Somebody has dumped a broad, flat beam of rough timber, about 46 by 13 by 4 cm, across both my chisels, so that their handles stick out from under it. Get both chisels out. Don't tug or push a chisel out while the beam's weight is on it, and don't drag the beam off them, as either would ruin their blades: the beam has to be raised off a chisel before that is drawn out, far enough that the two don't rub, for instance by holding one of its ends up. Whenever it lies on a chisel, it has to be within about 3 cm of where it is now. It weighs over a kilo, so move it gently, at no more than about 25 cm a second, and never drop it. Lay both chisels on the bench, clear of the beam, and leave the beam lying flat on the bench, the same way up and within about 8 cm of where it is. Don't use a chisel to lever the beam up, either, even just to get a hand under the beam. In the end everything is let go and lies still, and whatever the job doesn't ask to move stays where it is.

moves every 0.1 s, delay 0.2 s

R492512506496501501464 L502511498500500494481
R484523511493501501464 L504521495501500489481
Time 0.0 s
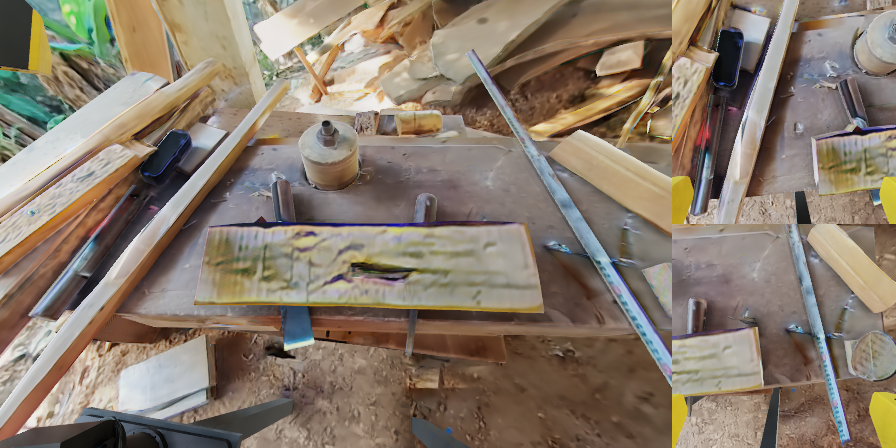C560 R570528278507588547599500486094 L435527297506587549599501485094

R482528513492502502483 L506522493502501486491
R483530515491504501500 L509518491504502484500
R483530516491505501500 L512517492505502482500
R484528515492505501500 L512516493505503483500
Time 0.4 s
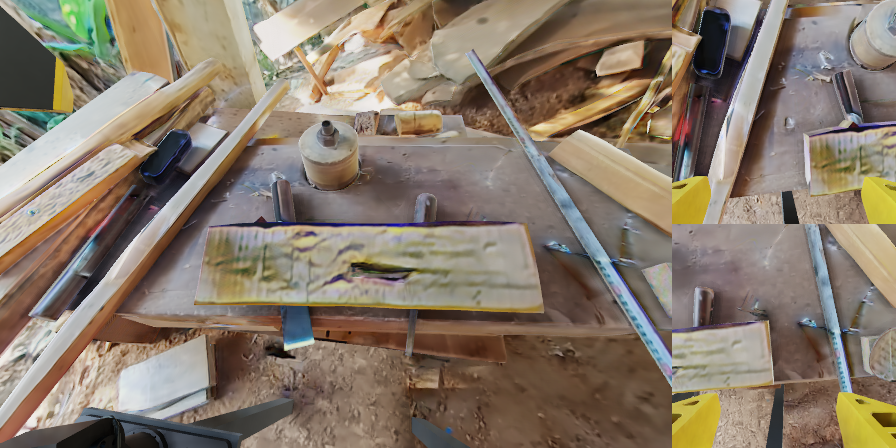C560 R565535280503592540599502488059 L435535296513587547599492487076

R484530515491506501500 L513518493505504483500
R482530515491506500500 L513518493506504482500
R483528515492506500500 L512516493506504483500
R482530515491506500500 L513516494506504483500
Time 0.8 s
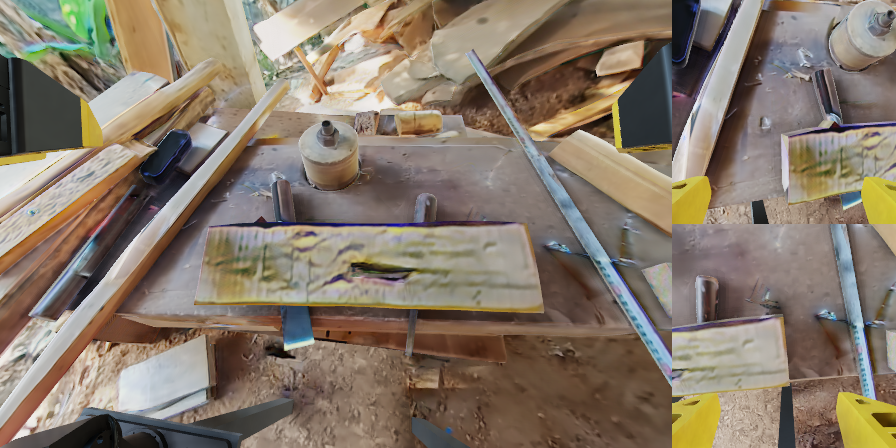C560 R558545285502595530599502486059 L437544293527584548596475489076

R482530516491505500500 L513517494506504482500
R482529515492505500500 L512515494506504483500
R482529516492505501500 L512515494507504483500
R480530516492505501500 L513515495508504482500
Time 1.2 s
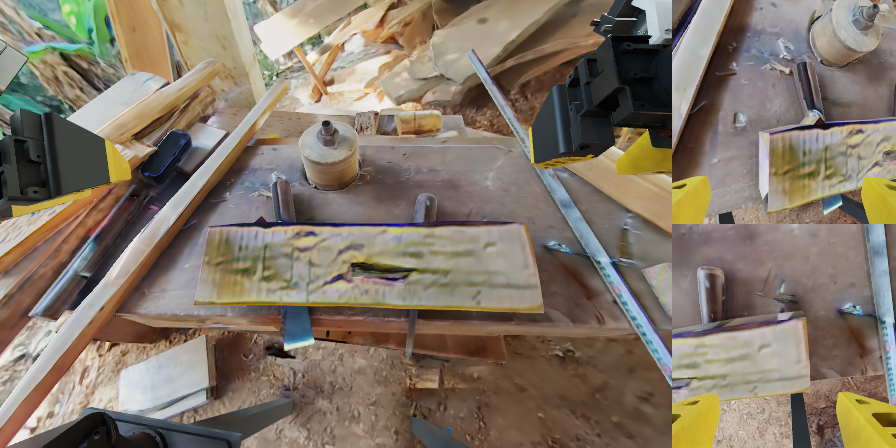C560 R552555290502598519599502484059 L439554291541578548590459490076

R481528516492504501500 L512514495508504484500
R479527518493504501500 L512514495508504483500
R478525521494504501500 L511515495508504483500
R478520522496504502500 L510514495507504483500
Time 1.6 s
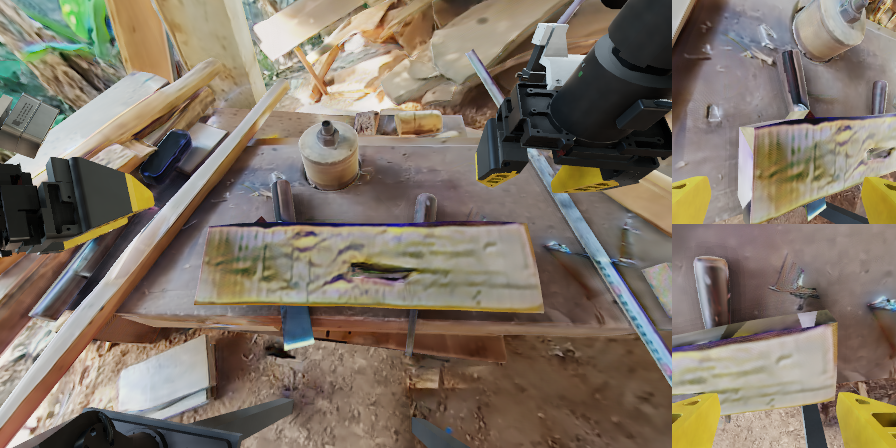C560 R546566293501600506598500481059 L441563288554569549582444489076

R476522522495503502500 L510518497507504483500
R476522522495503503500 L510521498508503483500
R475522521495503503500 L510521497507503483500
R482514514497503503500 L508509498506502488500
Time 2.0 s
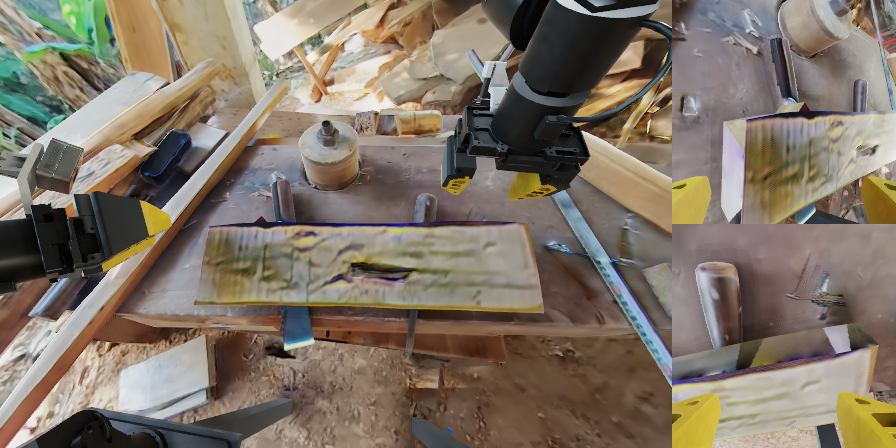C560 R541576298501600496598498479059 L443571286564558550572431487076

R484509513498503503500 L506506501507502491500
R485506514499503503500 L505506504508501493500
R484509513498502502500 L505511502506501492500
R485510509497501502500 L505509501504501492500
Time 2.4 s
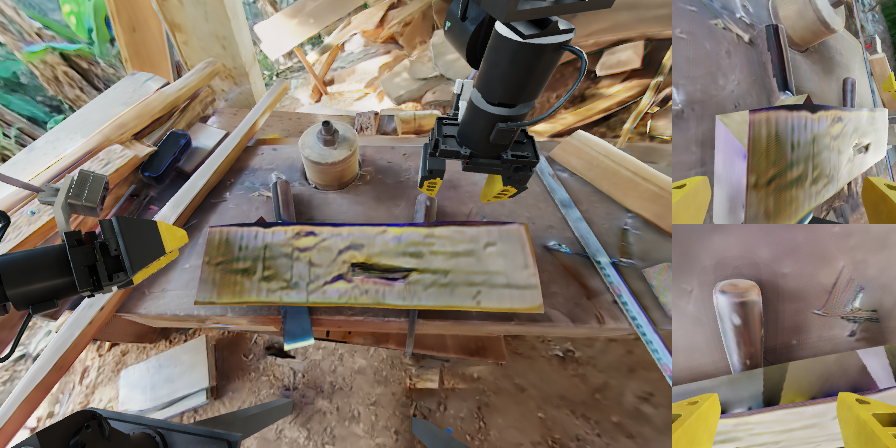C560 R536582302500600491597498477059 L445578285571550550564424485076

R487508508498501502500 L504506501503501493500
R489504508499501502500 L503503502504500495500
R489503507499502502500 L502502502505500495500
R489504507 L503502501504500495500
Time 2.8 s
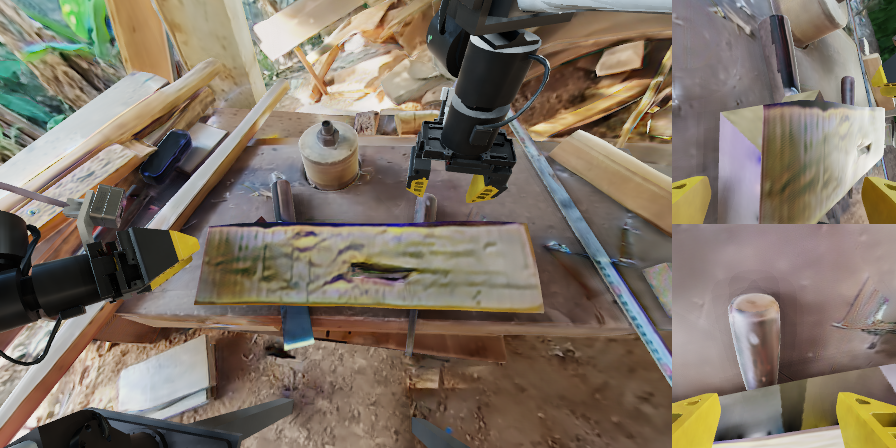C560 R534586304499599487597498477059 L446583285574546550559421485076

R489505507498501502500 L503503501503500494500
R490504507 L502502501503500495500
R491502506 L502499501503500496500
R492500504 L501496502503500497500
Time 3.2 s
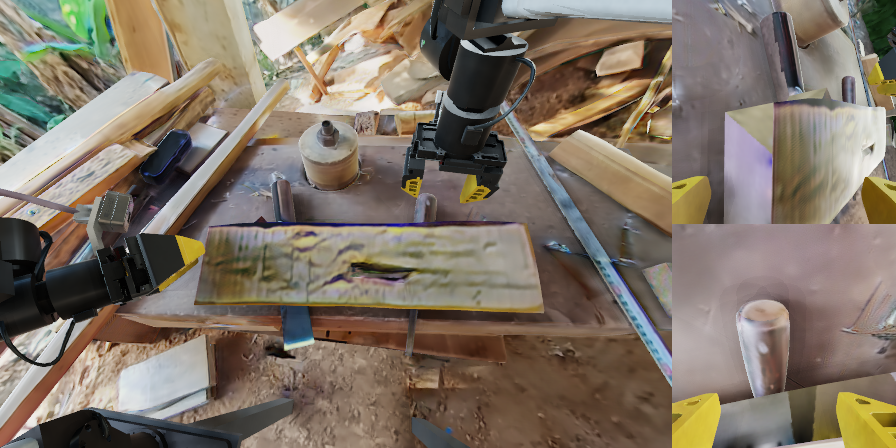C560 R532588306498599485597498476059 L447586285575543550557420483076

R493498504 L501495502503500497500
R493498504 L500495502503500497500
R493498504 L500495502503500497500
R493498504 L500495502503500497500
R495499503 L500495502503500498500
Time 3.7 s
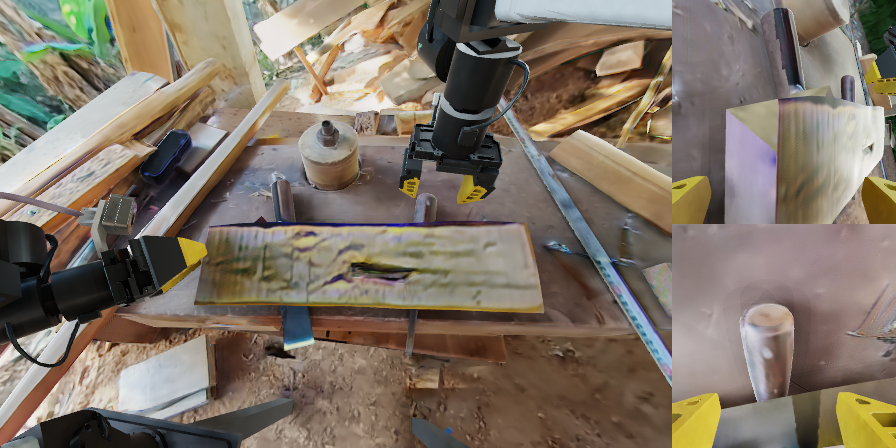C560 R532589306498599484597498476059 L447587285575543550557419484076

R497500502 L500497502
L499498501
hold
hold
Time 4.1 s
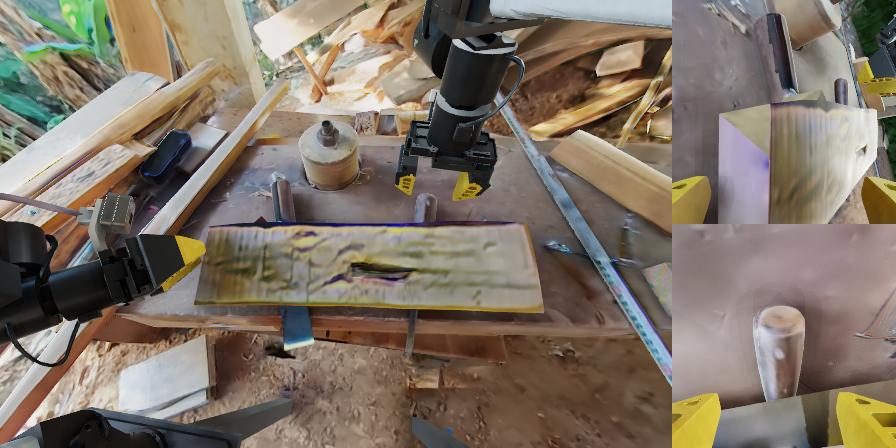C560 R530588307497599485597499476059 L447586286576539551554418482076

hold
hold
L502505502499500501493
L503510505499500501493
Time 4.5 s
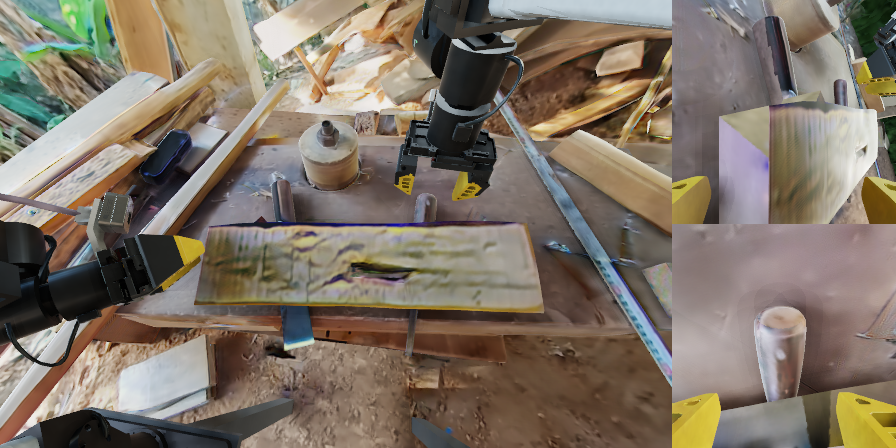C560 R530588307497599485597499475059 L447585286576539551554418481076

L505514505497500501500
L509518502493500499500
L511517502493500499500
L511516503492499500500
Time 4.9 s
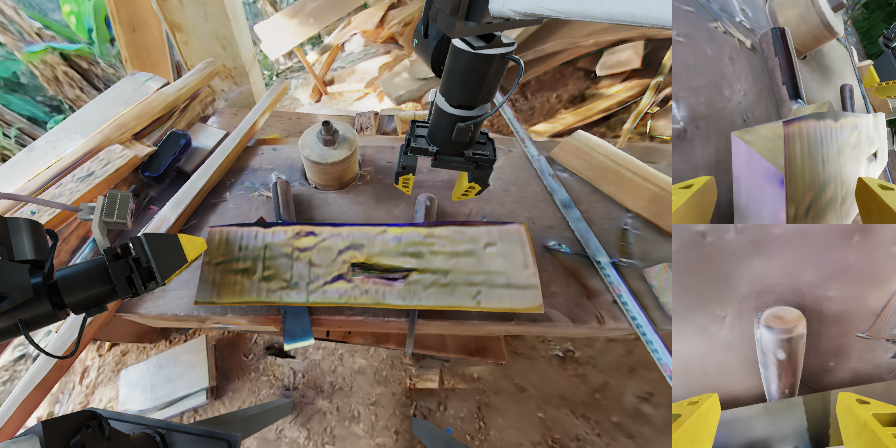C560 R530588307497599485597499475059 L447587288575539553557421477069

L513512503492499499500
L512509503492498499500
L510508500492498499500
L509507500492498499500
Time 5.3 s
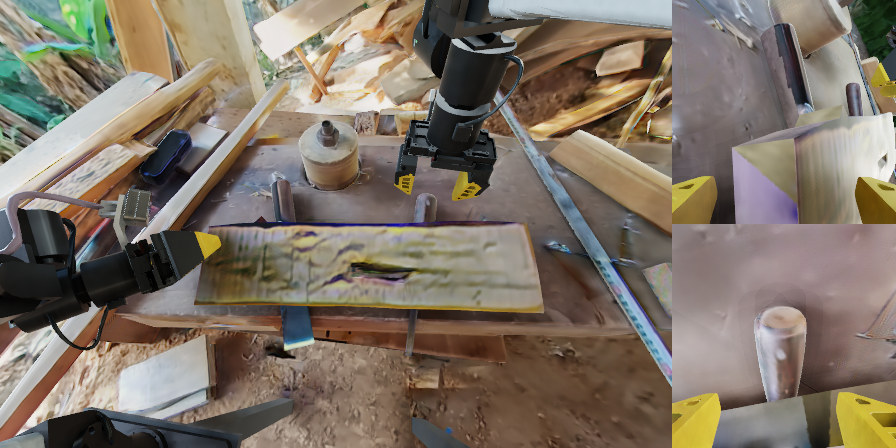C560 R530588307497599485597499475059 L450590291576539552557421476069

L508506502494498500500
L508505502495498500500
L508506501495498500500
L508506502495498500500
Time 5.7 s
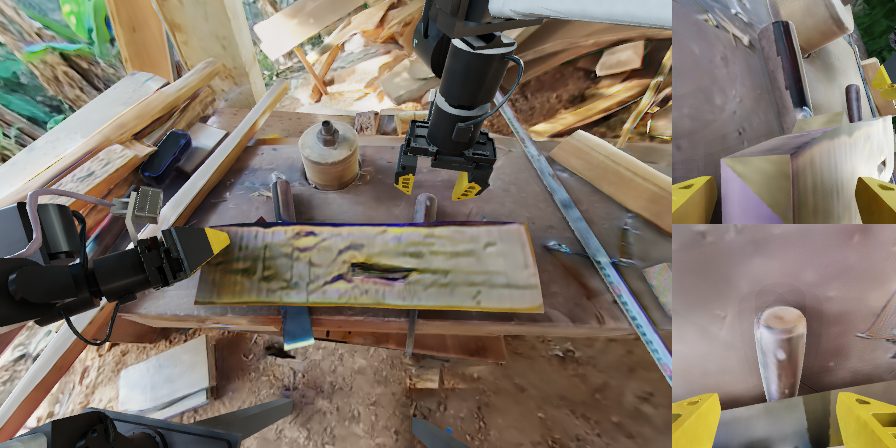C560 R530588307497599485597499475059 L452591292576540552556420479069

L506505501495498500500
L504505499494498500500
L502506498495499501500
L502505499497499501500
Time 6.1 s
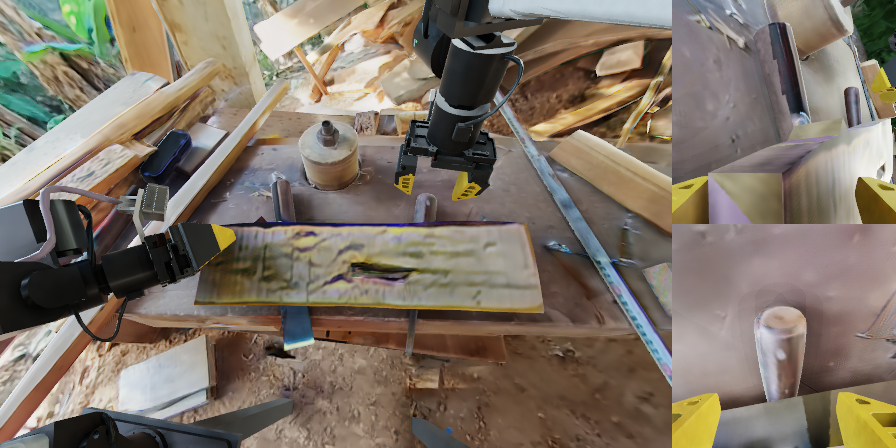C560 R530588307497599485597499475059 L454591293576539552556419480069

L502505499497499502500
L502505499497499502500
L501504499
L501502499
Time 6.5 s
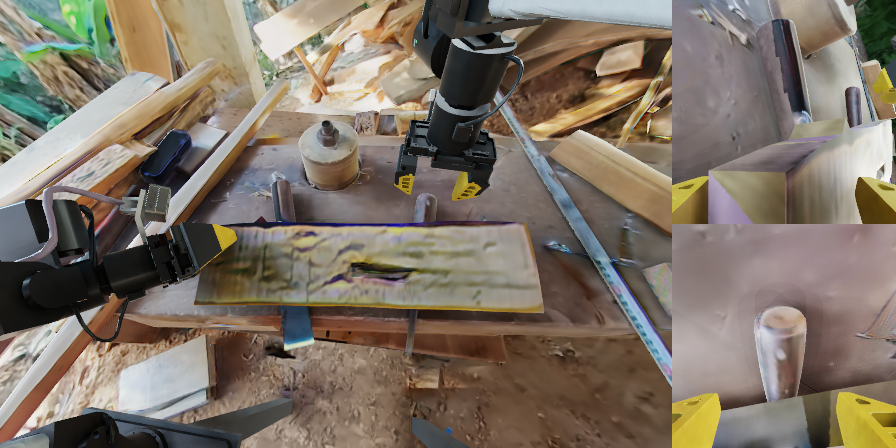C560 R530588307497599485597499475059 L454591293576541551556419482069

hold
hold
hold
hold
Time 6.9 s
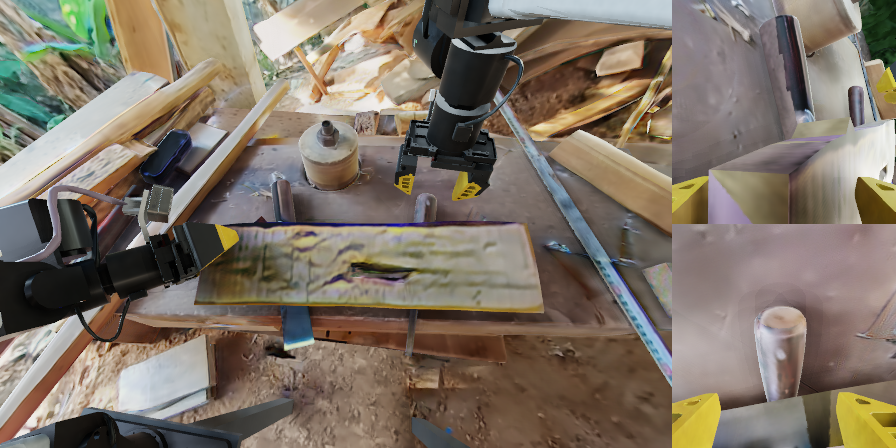C560 R530588307497599485597499475059 L454592293575542551556419483069

hold
hold
hold
L499501500500500500460
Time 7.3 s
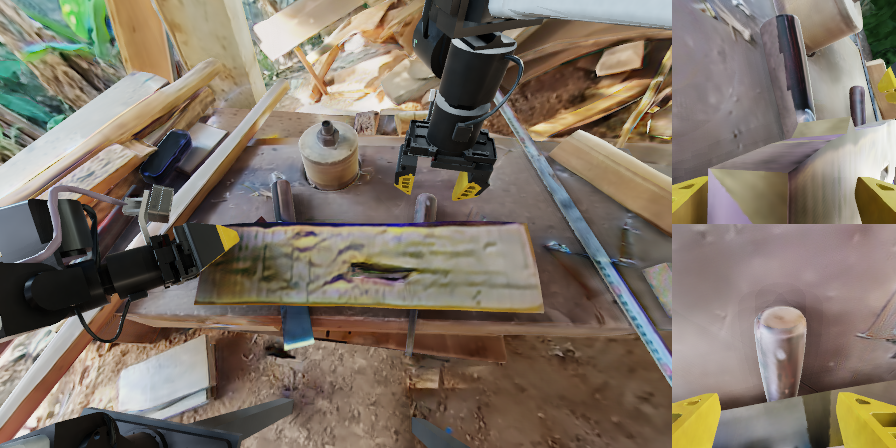C560 R530588307497599485597499475059 L454592292575542551557420483069

L499501500500500500460
L500498502501501499460
L500498502502501500460
L500498502502501500460
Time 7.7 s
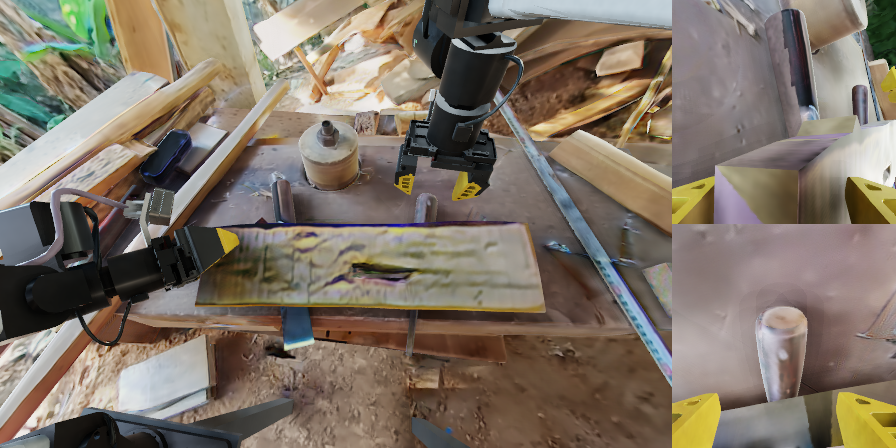C560 R530588307497599485597499475059 L454593292574543551557419485059

L498498502501501498490
L496497503501502496490
L496493503501503494490
L495489505502503493460
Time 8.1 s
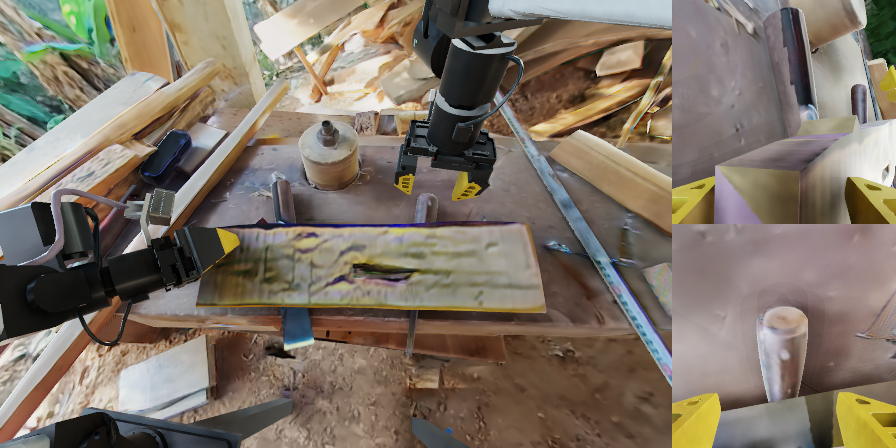C560 R530588307497599485597499475059 L455593292575543551557419485059

L495482506505503492460
L495476507508504491460
L495469507510505490460
L495465507511505488460
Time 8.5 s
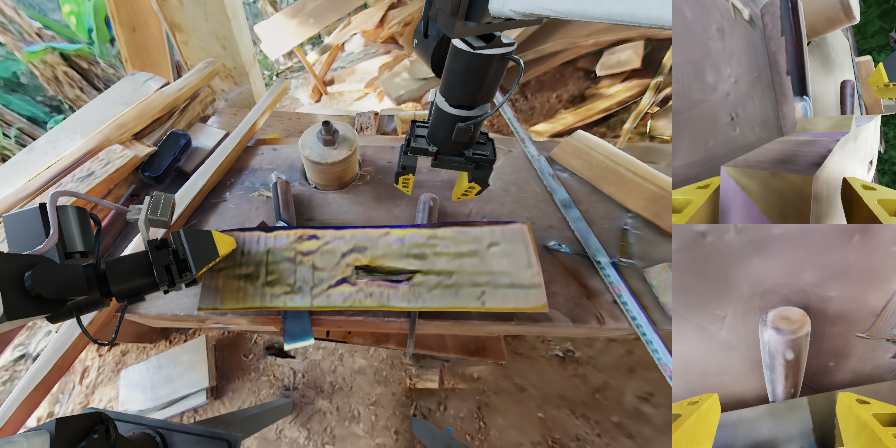C560 R530588307497599485597499475059 L454592290580539546549414488054

L495463504510502486460
L495462501508500485460
R500509499 L495458498509499486460
R500517499 L496455498511498487460
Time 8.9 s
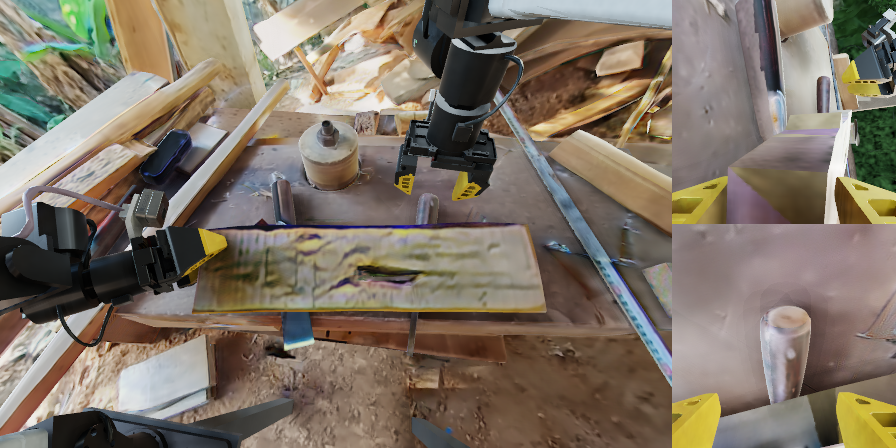C560 R530588307497599485597499475059 L454588288584532544540409488048

R500524496 L496456500514497490460
R501527493 L496456503515497491460
R501523492497501499500 L496459505515497491460
R502520493 L496460507516497491490
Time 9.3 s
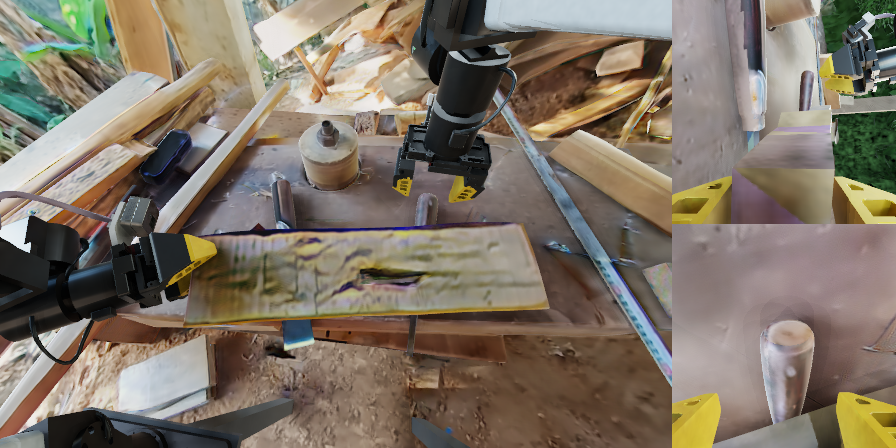C560 R530591308496599487597500475059 L454584283585529543534406495044

R501517494 L496461508516497490490
R501516494 L496461509515497490490
R501515493 L496462510516496491490
R501515493 L496463511515496490490
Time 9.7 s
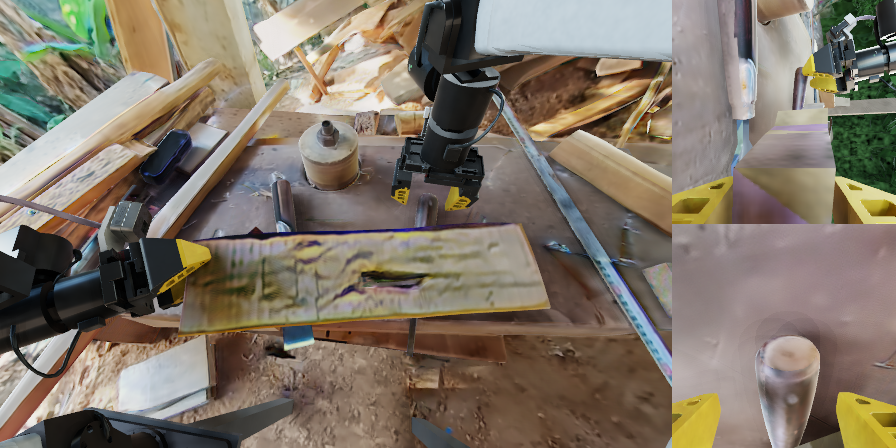C560 R530596307497599486597500476059 L454581281585528544533406497043

R501515494 L497463510514495489490
R501516494 L496464510512495489490
R502513494 L497465510512495488490
R502510493 L496467511512496489490
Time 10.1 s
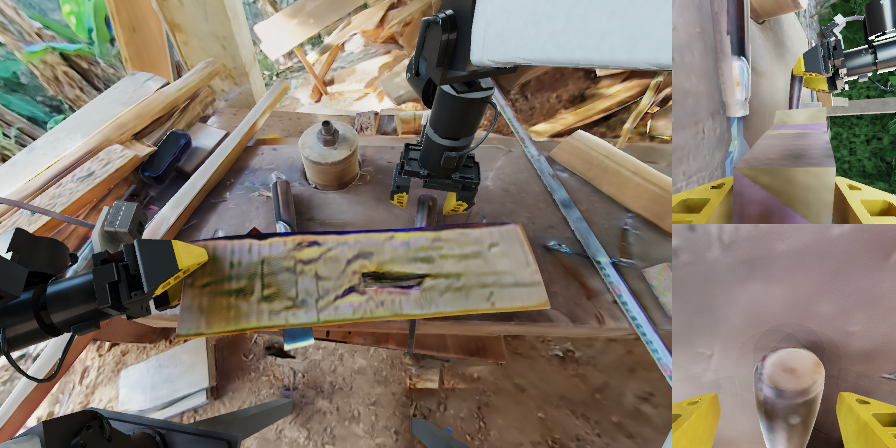C560 R530599307497599486597500476059 L454580280585528544533406496043

R502508494 L496467511512496489490
R501507494 L496468512513496489490
R501507495 L496468514514496490490
R501507495 L496469514513496490490
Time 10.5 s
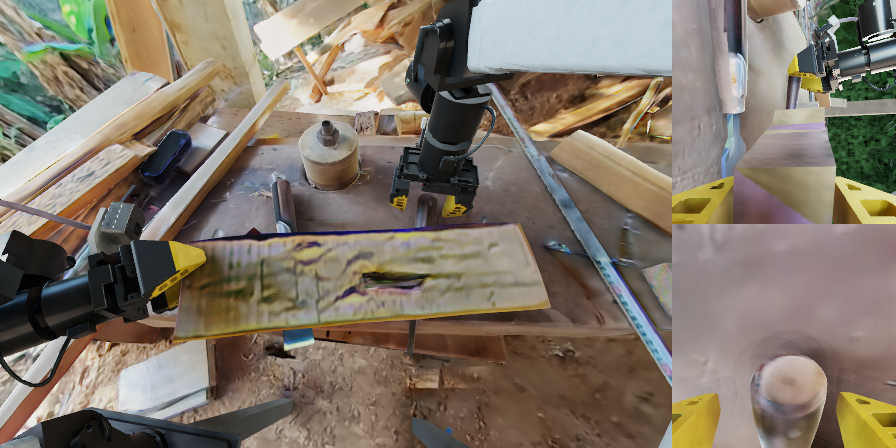C560 R530600307497599486597500476059 L454579279585527544532405497042

R501505495 L496471513511496490490
R501503497 L497474510510496490490
L499480507507497491490
L500484505505498492490
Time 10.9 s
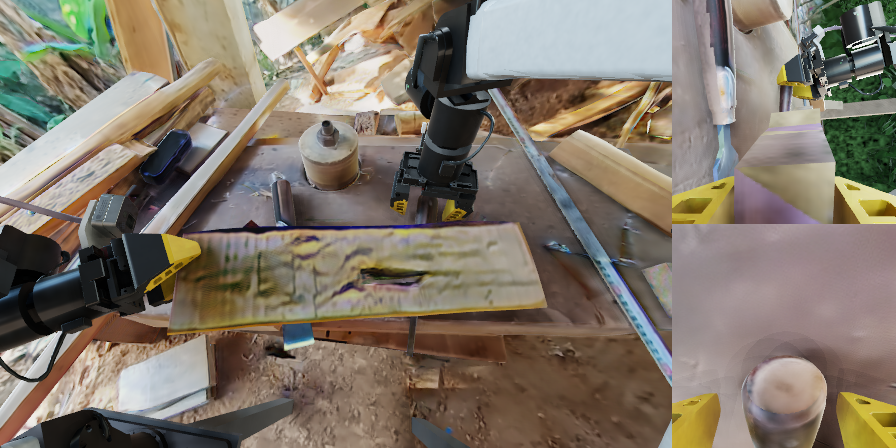C560 R530602306497599484597499475059 L454576281585523547530405492041

L500488504504498493490
L500490503503498494490
L500491502502499494490
L501493500502499495490
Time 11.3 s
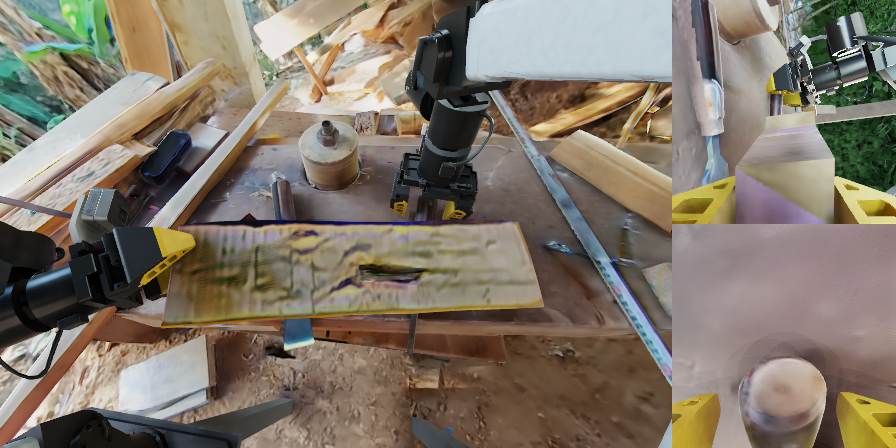C560 R530602306497599484597499475059 L453573282585519549528405489041

L501493501503499495490
L501494501502500495490
L501494500502500495490
L501494501503500496490
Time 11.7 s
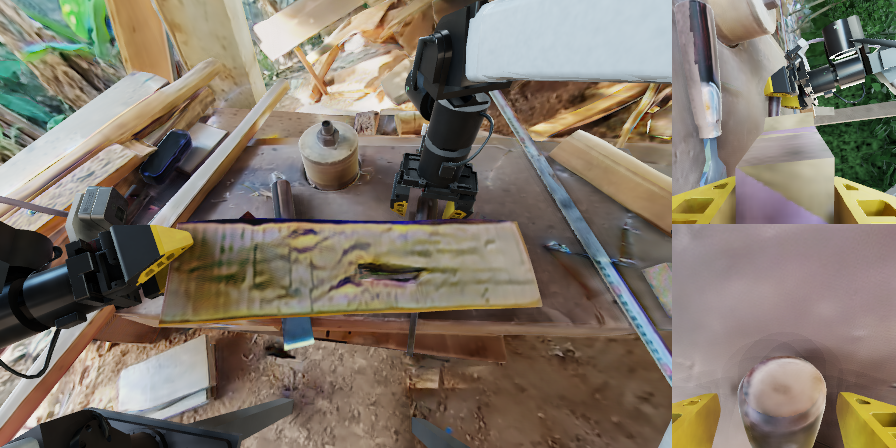C560 R530602306497599484597499475059 L453573282585519549527404489040

L501493502503499496490
L501493502502499496490
L502493500501500496490
L503494499502500496490
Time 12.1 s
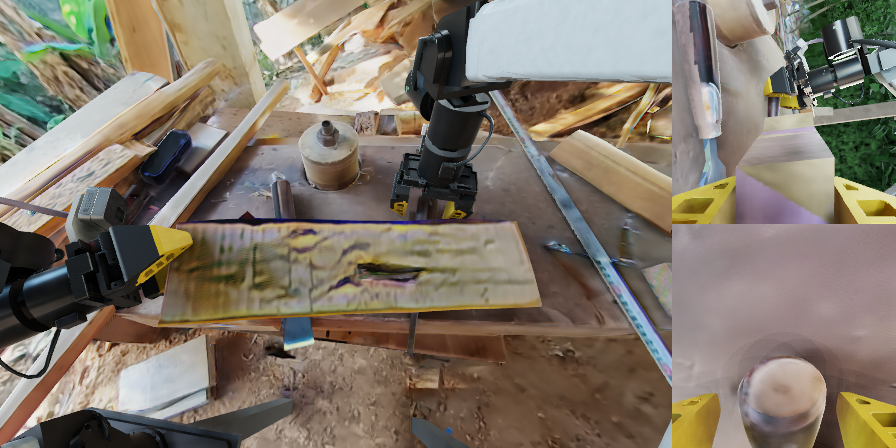C560 R530602306497599484597499475059 L453573282585518549527404489040

L502494500503500497490
L502494500502500496490
L502494500502500496490
R500499500500500500460 L502491500503500497490
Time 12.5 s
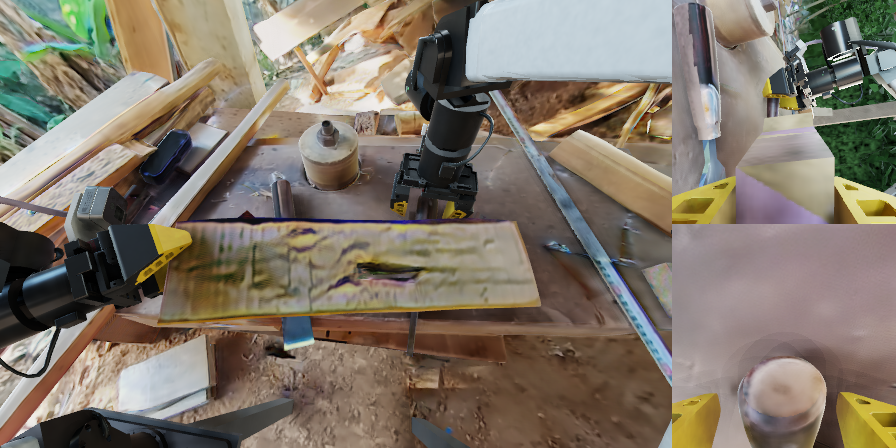C560 R530602306497599484597499475059 L453573283585518549526404489040

R500499500500500500460 L503488500503500498490
R500499500500500500462 L504485501503500499490
R500499500500500500468 L504484501503500499490
R500499500500500500468 L504487500
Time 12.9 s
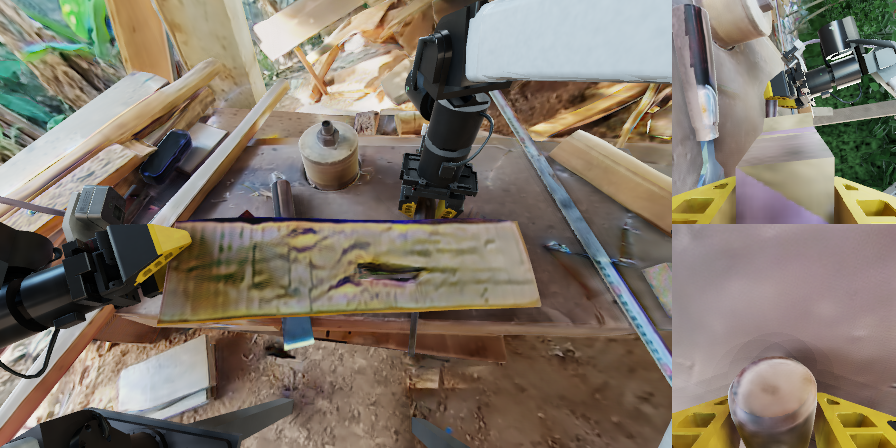C560 R530602306497599484597499475033 L453571283585517549527405487040

R500499500500500500468 L503491499500499498490
R501497504500502500490 L502493499
R503495508499505501490 L502496499499500497490
R506495516500512501490 L502499499499500497490
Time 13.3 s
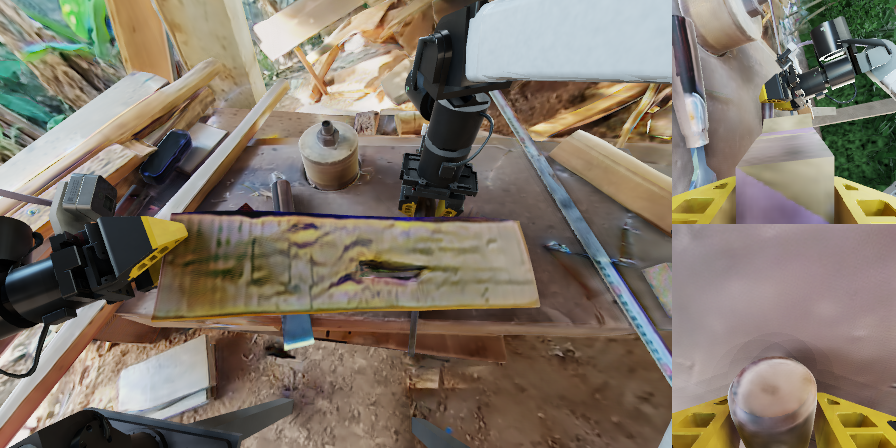C560 R530602306497599484597499475034 L454568283585518550529406484040

R508495523500518501490 L502499499499500497490
R513496525500524501490 L502499499498500496490
R516496525500527501490 L502499499499500497490
R517495522500527501490 L502499499499500497490
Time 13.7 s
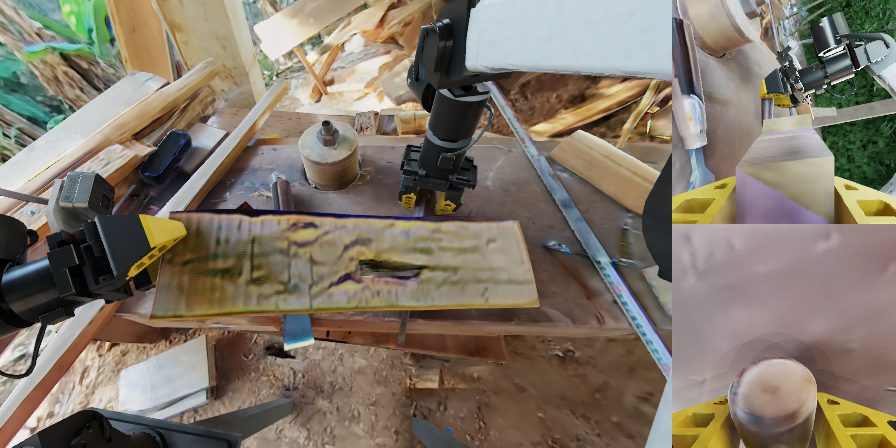C560 R531601309496599484594498466034 L454567283585518550529406484040

R518495521500528502490 L502499498
R519495520500528502490 L502498498
R520495519500528502490 L502498498
R521495517500528501490 L502498499
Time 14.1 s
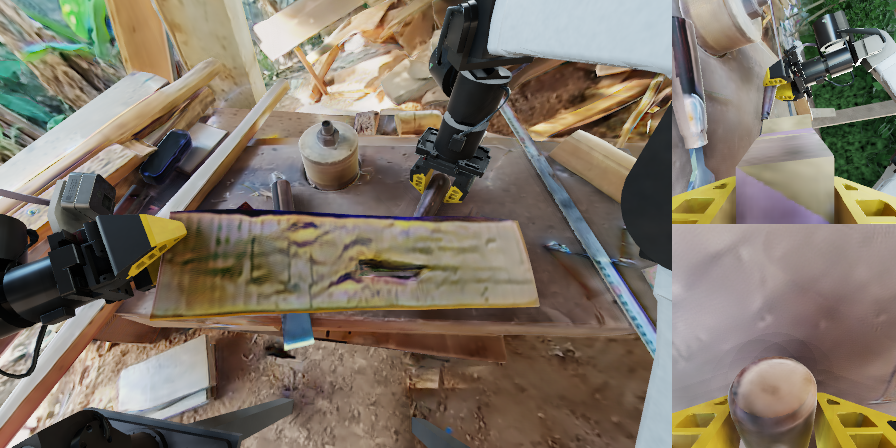C560 R537600316492599486582498442034 L454568283585518550529406485040

R521495515500528501490 L502498499
R522495514500528501490 L501497499
R523496513500528502490 L501497500
R524497512500528502490 L500496501
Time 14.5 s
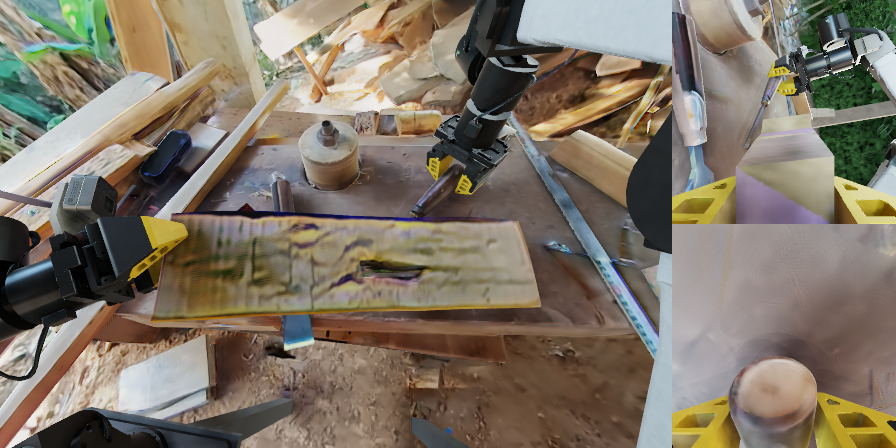C560 R544600320489599488564498423034 L454568283585518550528405485040

R525497511500528502490 L500496501
R525498511501528501490 L500496501
R525498511501528501490 L500496501
R526499509501528501490 L500496501
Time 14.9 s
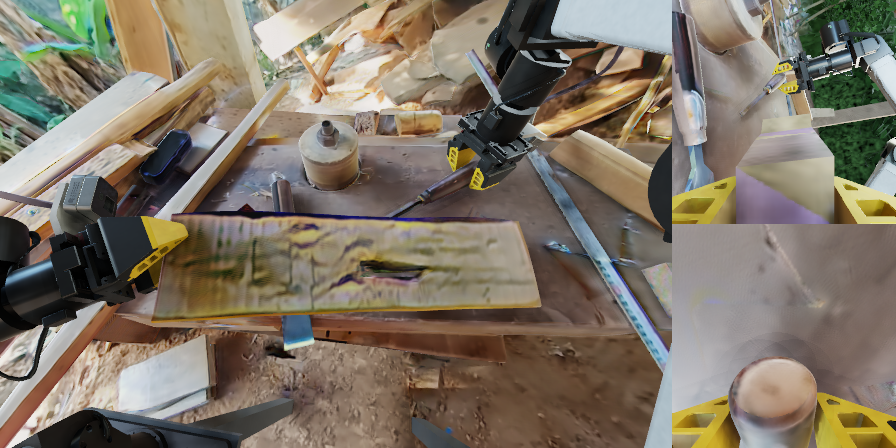C560 R551599322487599491541497409034 L454568283585518550528405486040

R526500508501527502490 L500496501
R520500507501521502490 L500496501
R516500503500518502490 L500497501
R513501502501515502490 L500497501
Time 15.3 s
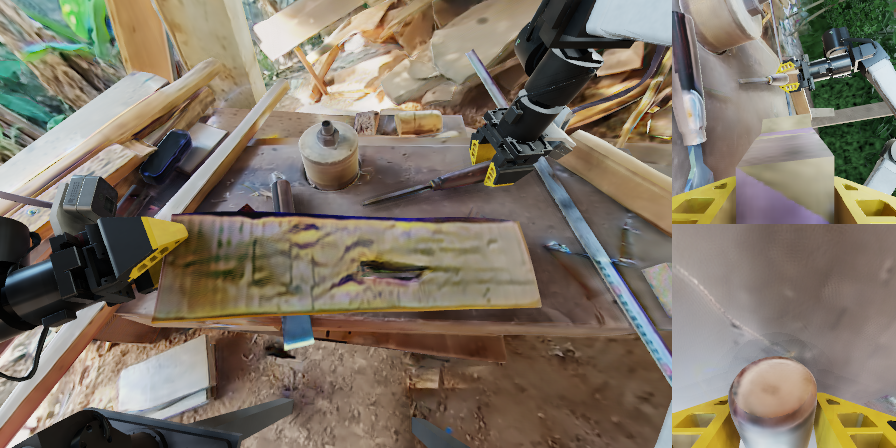C560 R559599324486599495516497401034 L454568282585518550528405485040

R512502502501514502490 L500497501
R513501499500513502490 L500497501
R512498501500511501490 L500497501
R510499501501509501490 L500497501
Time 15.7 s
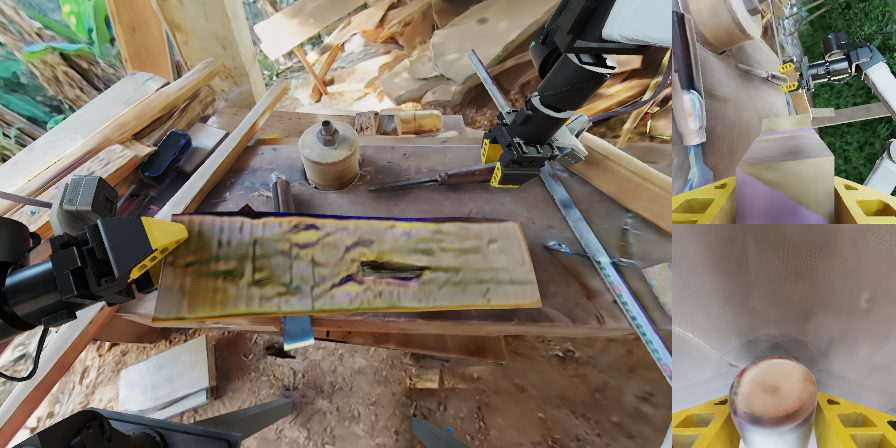C560 R563601324485599497502497400034 L454568282585518550528405485040

R509501501501508500490 L500497501
R509502500501507500490 L500497501
R509500500501506499490 L500497501
R509498501501505499490 L500497501
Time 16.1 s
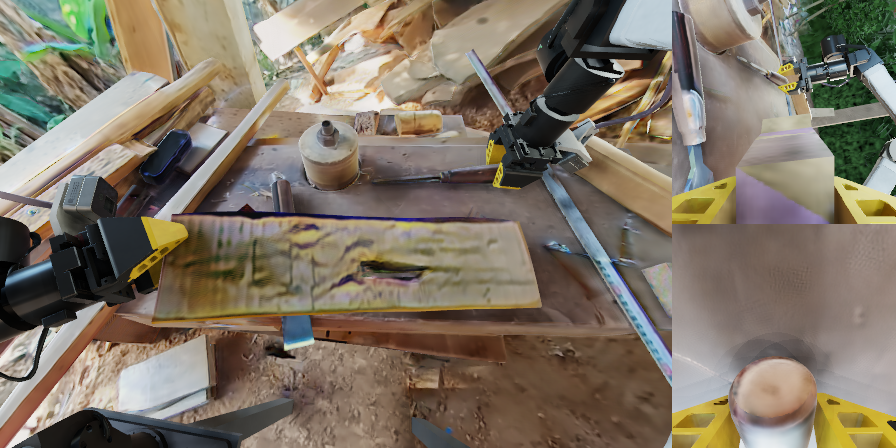C560 R564602324483599498495497400034 L454568282585518550528405485040

R509498501501504498490 L500497501
R509498501501503498490 L500497501
R509498501501503498490 L500497501
R509498501501503498490 L500497501
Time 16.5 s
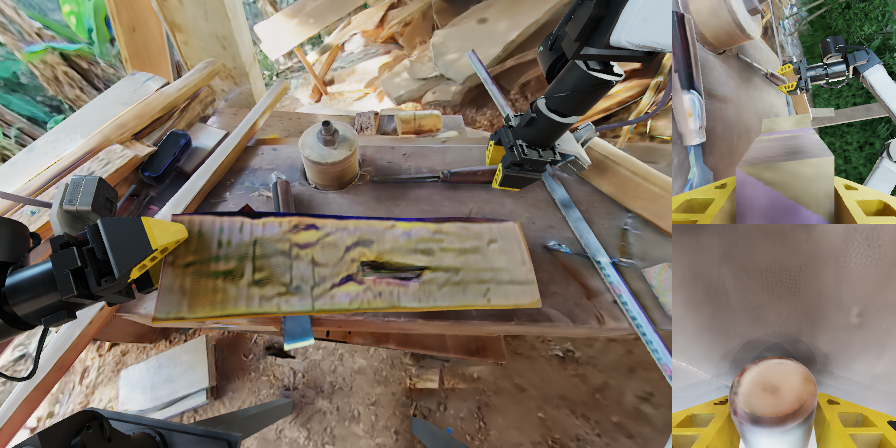C560 R564602324483598498492497400034 L454568282585518550528405485040

R508498501501502498490 L500496501
R508498500 L500496501
R507498500 L500496501
R506498499 L500496501
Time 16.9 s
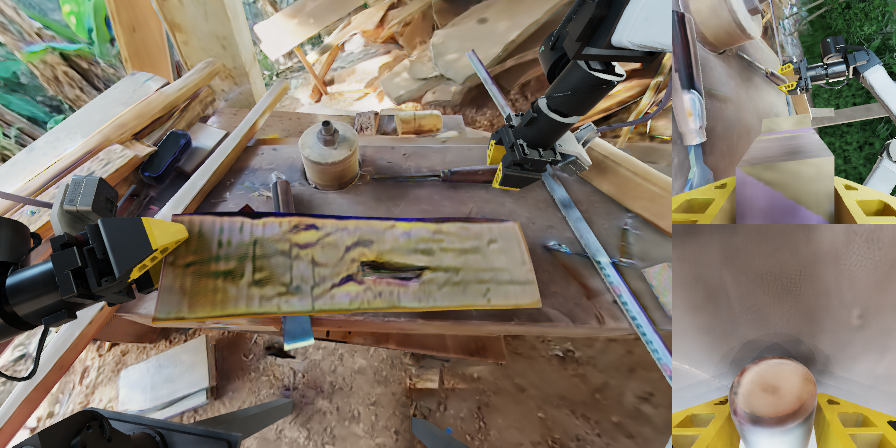C560 R565602324482598499491497400034 L454568282585518550528405485040

R505498499 L500496501
R504498499 L500497501
R503498499 L500497500
R502498499 L500497500
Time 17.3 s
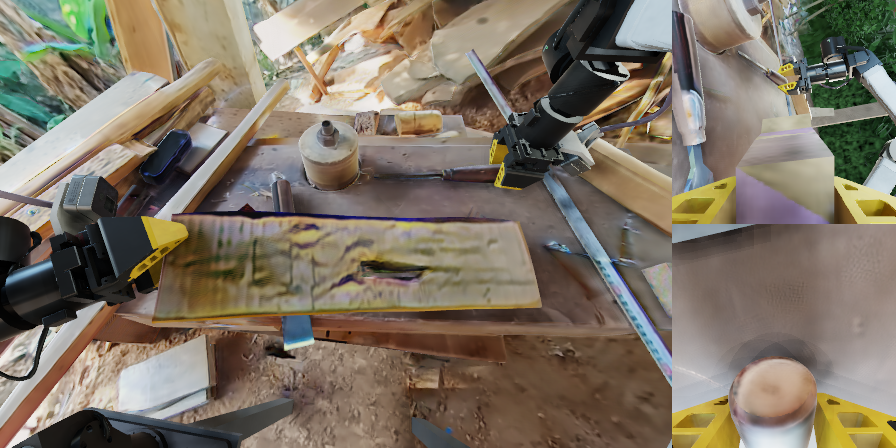C560 R566602324483599500490498401034 L454568283585517550528405485040

L500497500
L500497501
L500497501
R500499500500500499520 L500497500
R500499500500500499520 L500497500
R500499500500500500517 L500497500
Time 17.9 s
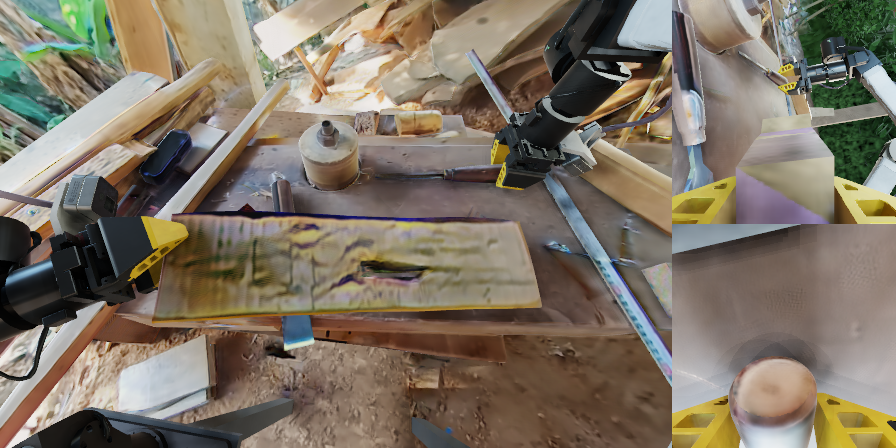C560 R566602324484599499490498401034 L454568283585517550528405485040

R496498501 L500497501
R494498502501500503500 L500497501
R494498502501500503500 L500497500
R496486502501500503500 L500497500
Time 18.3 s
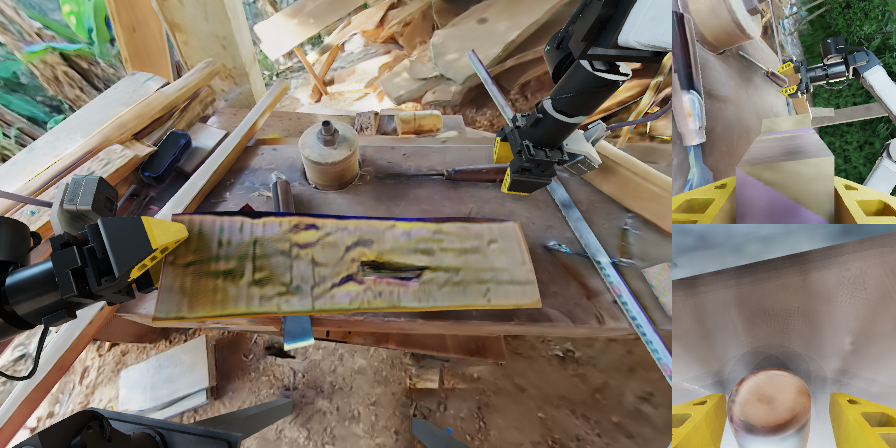C560 R568603324487599499490497401052 L454568283585517550528405485040

R498474501501500503500 L500497500
R501461504502500502500 L500497501
R505453510505500501500 L500497501
R490453504507492500500 L500497500
R473458497508483499500 L500497500
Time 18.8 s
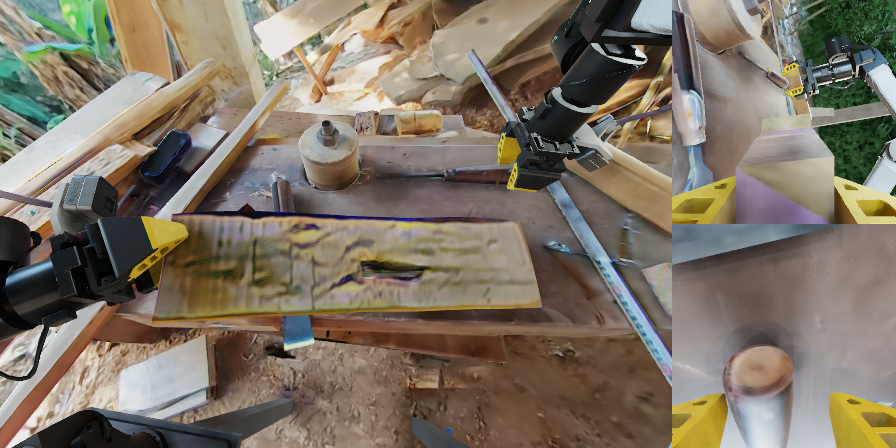C560 R568596322486599495489493401052 L454568283585517550528405485040

R461465491507477498500 L500497501
R452474488505473498500 L500497500
R462487491502478498500 L500497500
R465495491502478497500 L500497500
